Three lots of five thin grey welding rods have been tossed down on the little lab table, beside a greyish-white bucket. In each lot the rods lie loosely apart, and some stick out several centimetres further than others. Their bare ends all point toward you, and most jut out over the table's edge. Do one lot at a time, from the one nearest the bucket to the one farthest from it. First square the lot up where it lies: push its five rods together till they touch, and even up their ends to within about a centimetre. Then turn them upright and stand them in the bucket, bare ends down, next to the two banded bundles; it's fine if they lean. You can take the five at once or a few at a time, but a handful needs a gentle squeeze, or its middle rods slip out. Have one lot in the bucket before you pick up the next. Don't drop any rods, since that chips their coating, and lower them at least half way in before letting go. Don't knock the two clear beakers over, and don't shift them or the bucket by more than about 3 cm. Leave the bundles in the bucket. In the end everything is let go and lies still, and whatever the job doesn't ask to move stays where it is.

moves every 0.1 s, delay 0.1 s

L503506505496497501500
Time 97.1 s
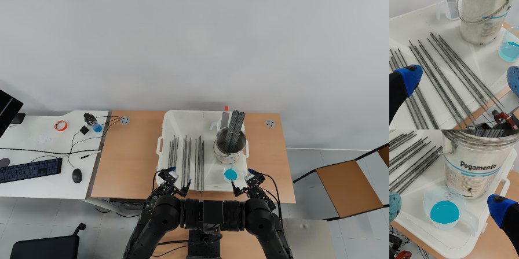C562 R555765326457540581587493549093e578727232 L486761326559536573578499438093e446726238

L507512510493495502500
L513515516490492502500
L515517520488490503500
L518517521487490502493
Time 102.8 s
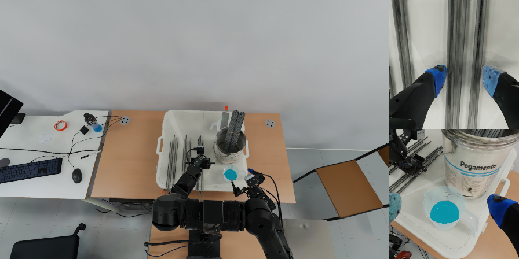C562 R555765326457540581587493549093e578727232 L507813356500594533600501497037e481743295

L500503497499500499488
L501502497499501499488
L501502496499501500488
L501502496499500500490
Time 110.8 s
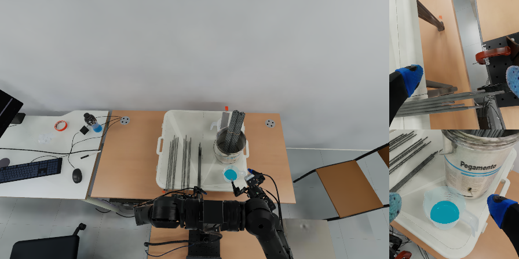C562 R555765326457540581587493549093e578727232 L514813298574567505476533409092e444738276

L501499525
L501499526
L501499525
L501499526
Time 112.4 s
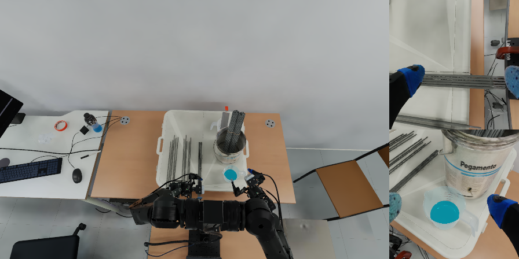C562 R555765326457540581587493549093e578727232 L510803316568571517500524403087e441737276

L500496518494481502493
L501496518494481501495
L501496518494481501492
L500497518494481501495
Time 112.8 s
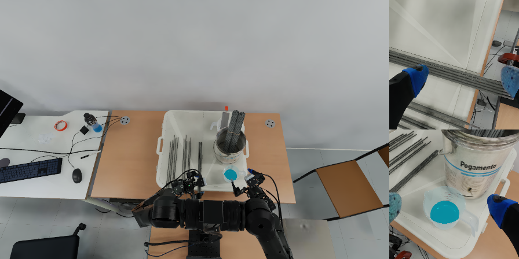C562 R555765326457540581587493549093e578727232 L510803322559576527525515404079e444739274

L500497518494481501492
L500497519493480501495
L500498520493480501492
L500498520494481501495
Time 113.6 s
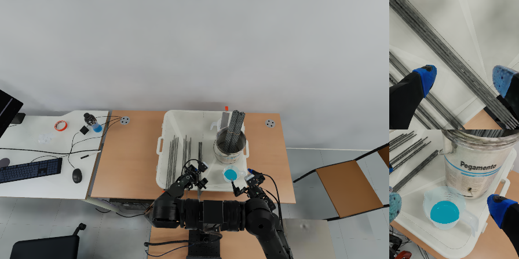C562 R555765326457540581587493549093e578727232 L508803336535586538570503429061e457746275

L500502521493480501492
L499502521493481502495
L499502522493481502493
L499502522494481501495
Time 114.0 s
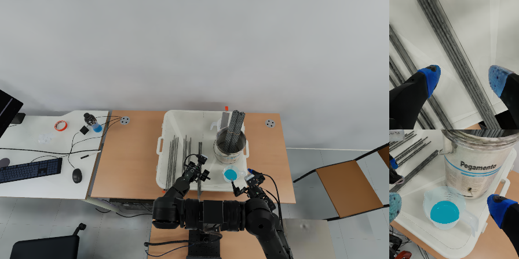C562 R555765326457540581587493549093e578727232 L507804344522590537587499451052e465747280

L499502522494480502492
L499503520494482502495
L501501514496489501500
L500500511497490501495
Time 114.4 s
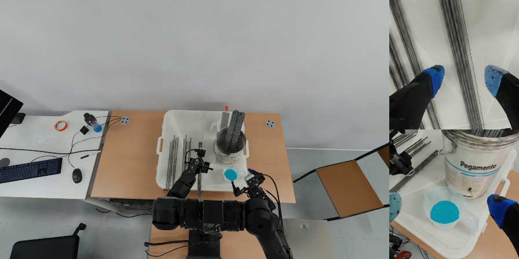C562 R555765326457540581587493549093e578727232 L507806351511593534596499473045e474747288

L499501510496490501495e503494518
L500501511497491501500e502493519
L498500511498493502500
L498500507498495501500
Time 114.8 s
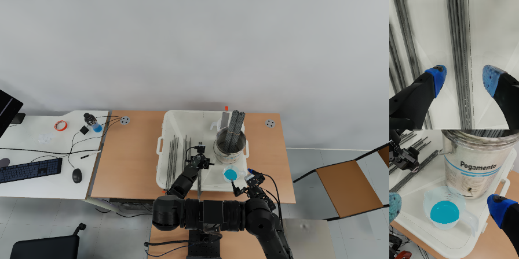C562 R555765326457540581587493549093e578727232 L506806355505595531599500486040e476745293

L502500506498495500500
L500500508498493501500
L501500507498493500500
L501499506499496500500
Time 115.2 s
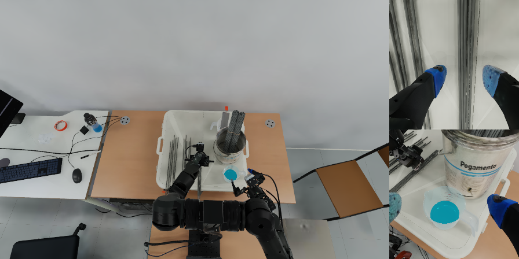C562 R555765326457540581587493549093e578727232 L506807357501596528600501494040e479743296

L501499503e499497505
hold
hold
hold
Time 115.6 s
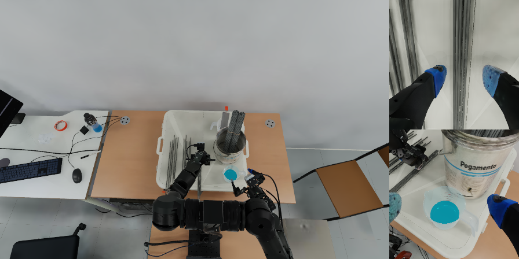C562 R555765326457540581587493549093e578727232 L507807357502596527600500496040e480742298

hold
hold
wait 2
L499505506
L499509511
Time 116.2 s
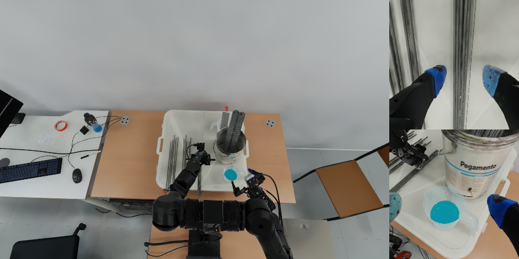C562 R555765326457540581587493549093e578727232 L507807358501596527600500496040e480742299

L499509512
L504505509
L502506505
L502507503
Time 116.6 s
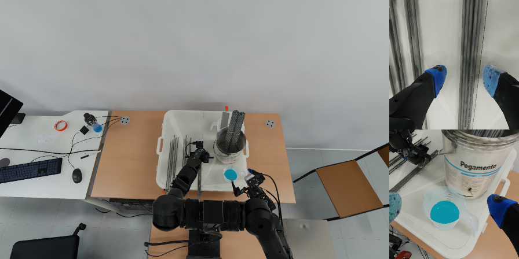C562 R555765326457540581587493549093e578727232 L505810363499596528600502497040e483739303

L502507502
L503505502
L503506501
L503507499
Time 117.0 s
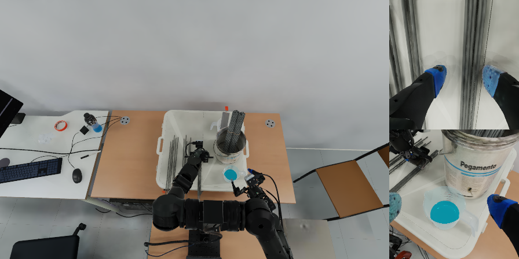C562 R555765326457540581587493549093e578727232 L505813364499596528600501497040e485736306

L502505499
L501503498
L500503497
L500503497499501500495
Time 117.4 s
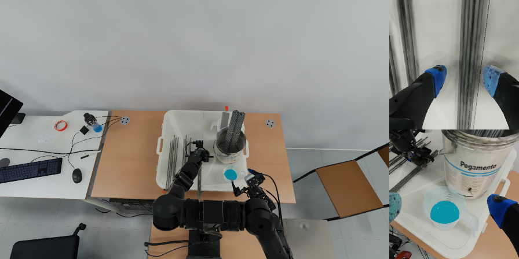C562 R555765326457540581587493549093e578727232 L505813365500596529600501497040e486734308

L501503497499501500495
L501503496499501500493
L501503496499500500493
L502503496499500499493
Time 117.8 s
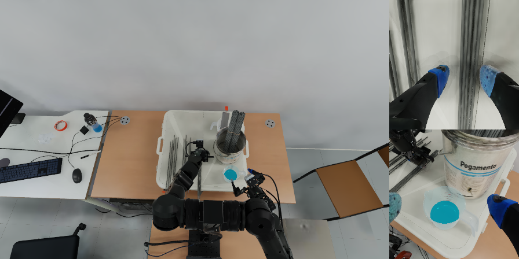C562 R555765326457540581587493549093e578727232 L505813365500596529600502497033e486734308

L502503496499500499493
L502503496499501499493
L502503496499501499493
L502503496499501499493
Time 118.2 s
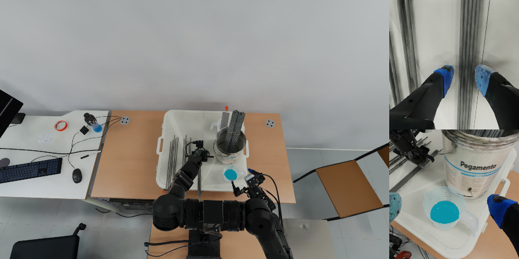C562 R555765326457540581587493549093e578727232 L505813365500596529600501497024e486734308

L502503495499501499493
L503503495499500499493
L503503495498500500493
L502502496498500500495
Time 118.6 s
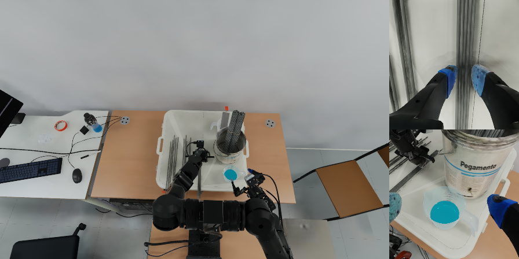C562 R555765326457540581587493549093e578727232 L506813365501596529600500496017e486734308

L499503497499501500495
L500503496499501500506
L501503496
L502503496
L501502496
L500503496
L502503496
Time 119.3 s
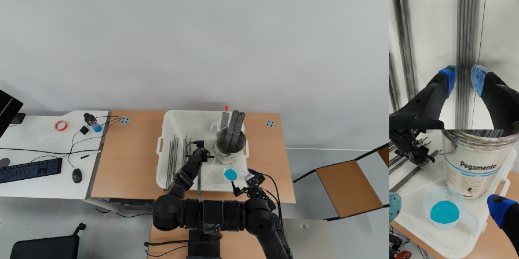C562 R555765326457540581587493549093e578727232 L506813365501596529600501496017e486734308

L501502496
L500503496
L501503496
L501502496
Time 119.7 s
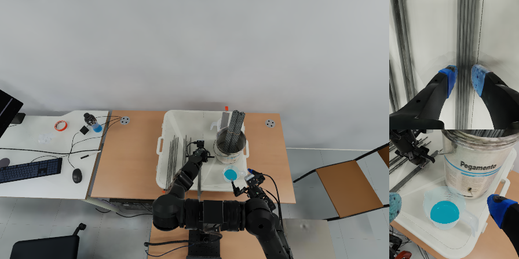C562 R555765326457540581587493549093e578727232 L507813365501596529600501496017e486734308

L501503496
L501503496
L500503497
L500503497
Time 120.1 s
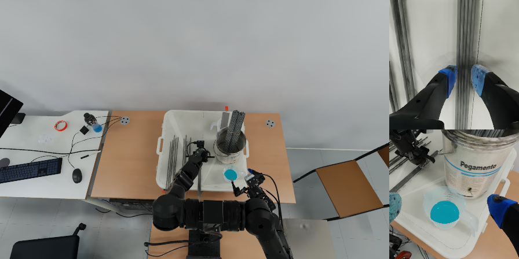C562 R555765326457540581587493549093e578727232 L507813365501596529600501496017e486734308

L500503496
L501503496
L501503496
L501492496501500499500
L501481496502501498500
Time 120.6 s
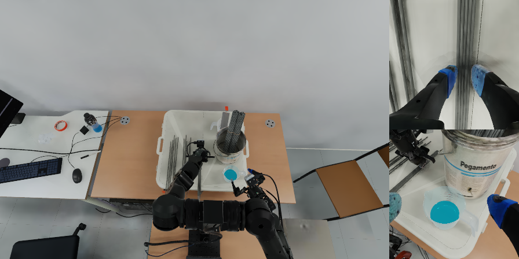C562 R555765326457540581587493549093e578727232 L507813364501596529600500496017e485734308

L501462500507503497500
L503449502510503497500
L508439505514504496500
L510437505515505496500
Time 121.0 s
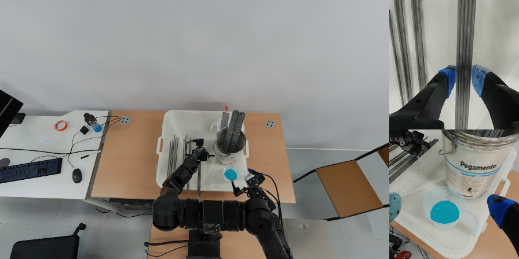C562 R555765326457540581587493549093e578727232 L507798364504593536600498495017e473739303

L510438505515506496500
L510440504515505496500
L510440505516505495500e497504493
L510438506516505495500e504506493
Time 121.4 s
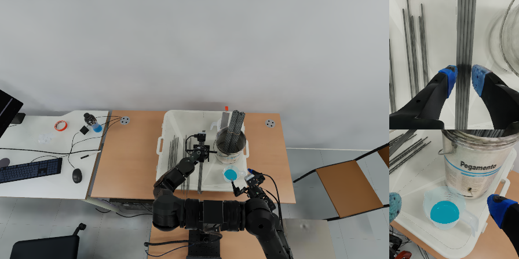C562 R555765326457540581587493549093e578727232 L510775366511584553599495488017e465739302

L510439506516504494500
L514439504515505494500
L511438505516505495500
L509434508518504495500e512498507
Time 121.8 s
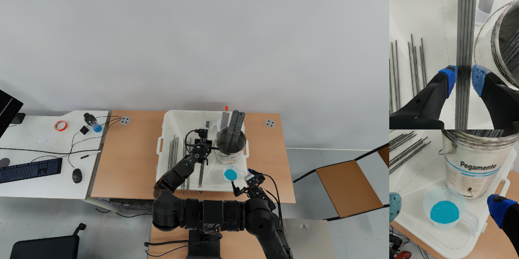C562 R555765326457540581587493549093e578727232 L514752368521571567598491480017e466739302

L510436508518504495500e517499507
L514438506516504493500
L516439509517505494500
L516436513520505495500
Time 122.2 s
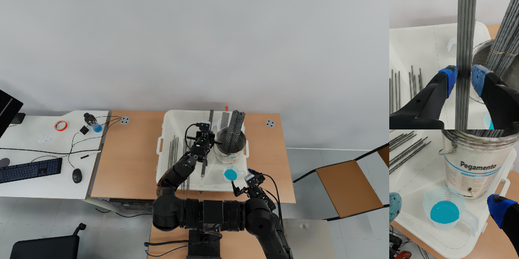C562 R555765326457540581587493549093e578727232 L518729371528553580596489473017e470737305

L520441515520505495500
L524446517520505494500
L527455521519505494500
L530462523519505495500
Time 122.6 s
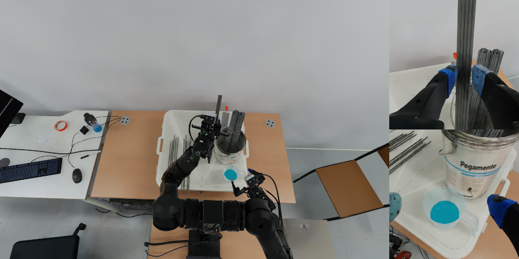C562 R555765326457540581587493549093e578727232 L526707377537527589593490464017e475732311

L528474522516505496500
L525484519512504497500
L520491515509503498500e503490508
L518491512507503498500e499488510
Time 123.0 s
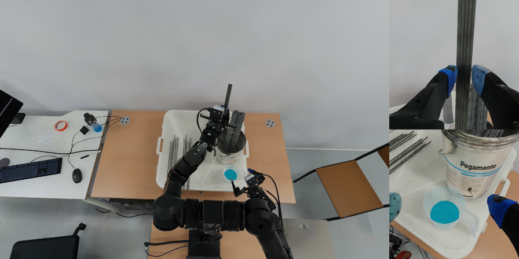C562 R555765326457540581587493549093e578727232 L536698385543506590590492457017e481730313

L509493507505501500500
L504495508504499500500
L507496507504500499500
L508497506504501499500e498493505
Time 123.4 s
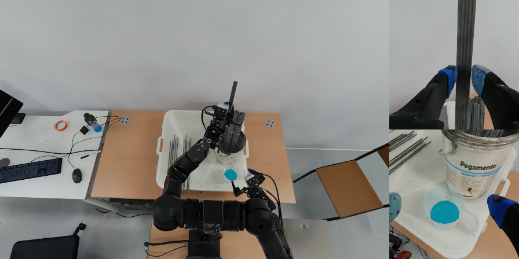C562 R555765326457540581587493549093e578727232 L540696389545500589589493455017e481727315

L509497504504502499500e496492506
L507495504505501500500
L503497507504500500500
L505497505503501500500
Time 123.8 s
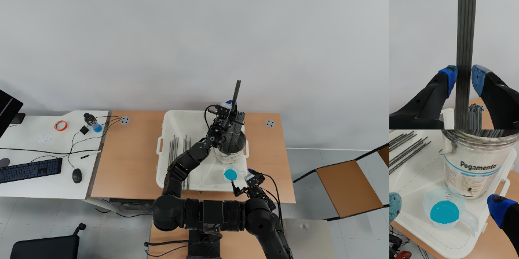C562 R555765326457540581587493549093e578727232 L544695390546495588588494453017e481725317

L505497503
L505496501e497494504
L504496499e496495504
L501496499
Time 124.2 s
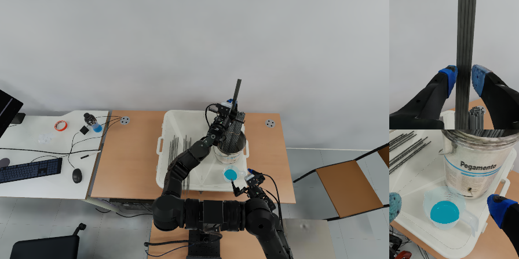C562 R555765326457540581587493549093e578727232 L546696391548494588588494452017e481724317

L498497500
L499497500
L500497499
L500497499
L500496500
L500496500
L500497499
L500497499
L500497499
L500497499
L500497499
L500497499
L500497500
L500498500
hold
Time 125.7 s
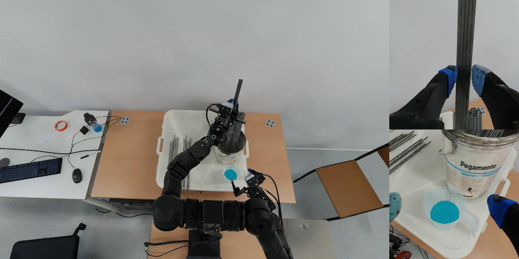C562 R555765326457540581587493549093e578727232 L546695391548494588588494452017e481724318

L498513499
L496528498
L496528499
L497530498
L496530497
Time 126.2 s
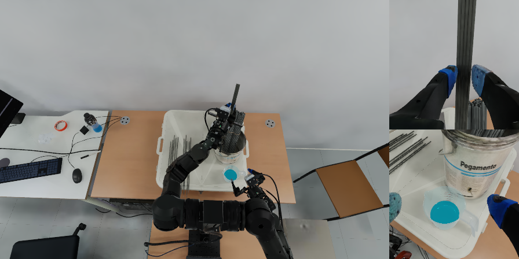C562 R555765326457540581587493549093e578727232 L544703391547493588588494453017e479728315

L495540498
L496532499e491507494
L497529498e492506494
L496530497502500500500
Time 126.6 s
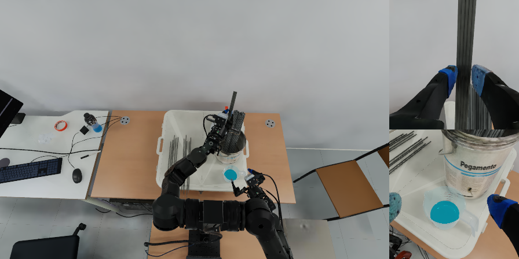C562 R555765326457540581587493549093e578727232 L543714390548493588588494452017e477732311

L496538496
L497534497
L498530496
L499530494
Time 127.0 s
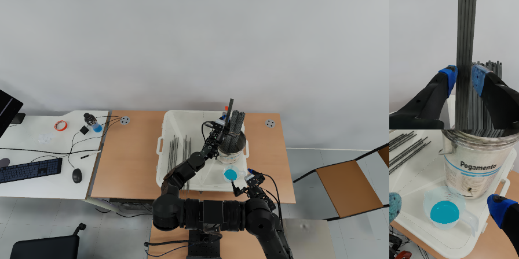C562 R555765326457540581587493549093e578727232 L541726389547492588588494453017e476735308

L499536493e498506493
L499533494e498503496
L500524495
L499519497
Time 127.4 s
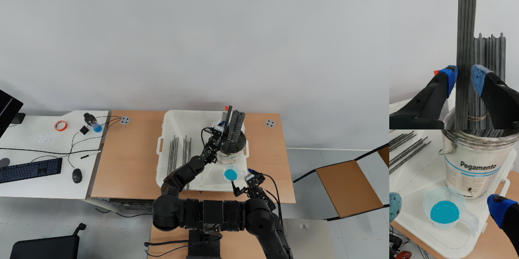C562 R555765326457540581587493549093e578727232 L541737387547492588588495452017e475737305

L500519496
L500518495
L502513496
L503507497
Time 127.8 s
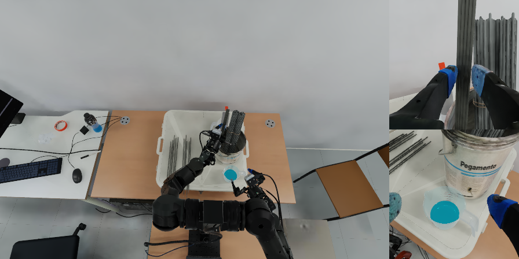C562 R555765326457540581587493549093e578727232 L539744387546492588588496453017e475739304

L503506497
L503506497
L503508497e499498503
L503509496e499498503
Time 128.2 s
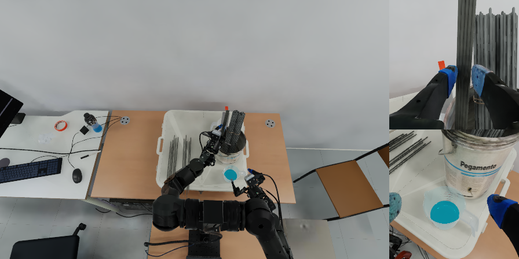C562 R555765326457540581587493549093e578727232 L539745386546492588588495453017e476739304

L502507497
L500502500501500501514
L500500500500500500514
L500500500500500500510
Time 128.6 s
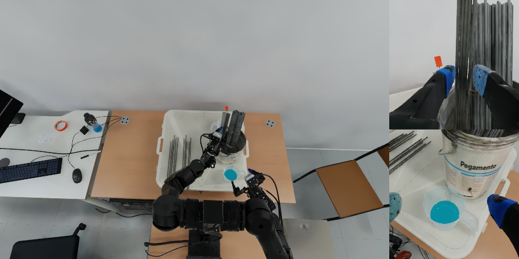C562 R555765326457540581587493549093e578727232 L540748385548492588588495452024e476739304

hold
hold
hold
hold
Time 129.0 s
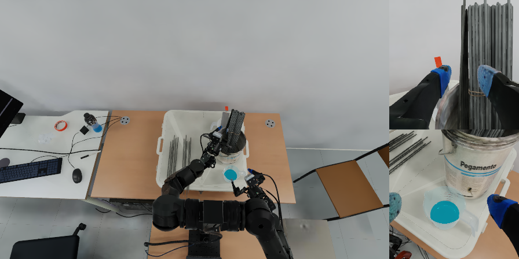C562 R555765326457540581587493549093e578727232 L540747385548492588588495452030e476739304

hold
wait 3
L494497487498499500500
L488494474497499501500
L490495477
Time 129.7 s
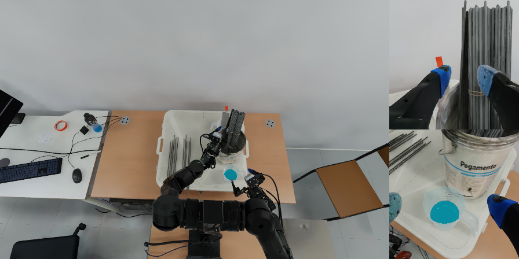C562 R555765326457540581587493549093e578727232 L539746382546493588588495453030e473739303

L487501477492499502500
L481503474485496504500
L486500478490498502500
L484507485490498502507e488504484
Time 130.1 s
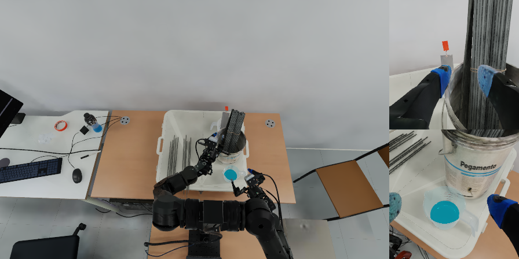C562 R555765326457540581587493549093e578727232 L532746374543506590590493457030e464740298

L477520487485496504507e488505482
L479516491488496502500
L479516492489496503506
L476520491486496503505
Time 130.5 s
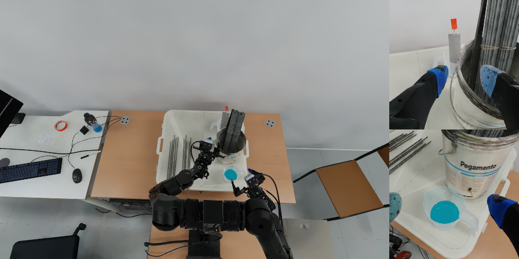C562 R555765326457540581587493549093e578727232 L525752369539523589592490462037e459742294

L478518493488496503500e494504485
L478517493489496503506e497505484
L475522491485496503506
L482517492488497503500
